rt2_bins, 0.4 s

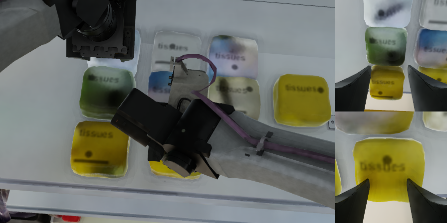R 216 -33 71, 49 -5 -87, -8 -100 2, 55. L 348 100 177, 45 1 -90, 0 -100 -1, 55. Camera 18 9 705, 39 -3 -92, 2 -100 4

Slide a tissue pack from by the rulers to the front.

0 133 137 135 130 126 128 93 126 171 148 129 128 128 93
